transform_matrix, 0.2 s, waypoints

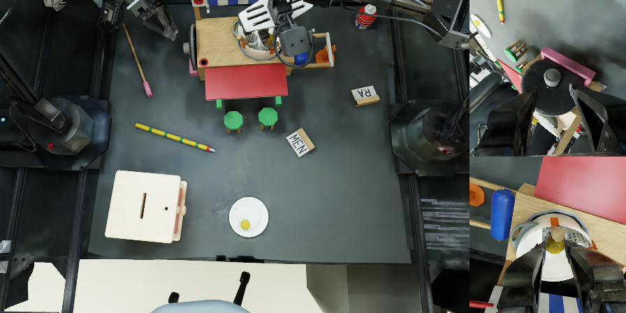R 199 -41 168, 2 0 -100, -40 92 -1, 22. L 235 196 127, -52 -54 -66, 77 5 -64, 39. Camera -239 26 818, 22 1 -97, 2 -100 -1
right matrix: -0.915 -0.402 0.021 0.199 -0.402 0.916 0.002 -0.041 -0.019 -0.007 -1.000 0.168; gripper: 0.022
left matrix: -0.373 0.769 -0.519 0.235 0.843 0.046 -0.537 0.196 -0.389 -0.638 -0.665 0.127; gripper: 0.039

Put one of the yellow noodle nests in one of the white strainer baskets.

right matrix: -0.915 -0.403 0.020 0.199 -0.403 0.915 -0.001 -0.040 -0.018 -0.010 -1.000 0.165; gripper: 0.011
left matrix: -0.372 0.769 -0.520 0.235 0.843 0.045 -0.536 0.196 -0.389 -0.638 -0.665 0.127
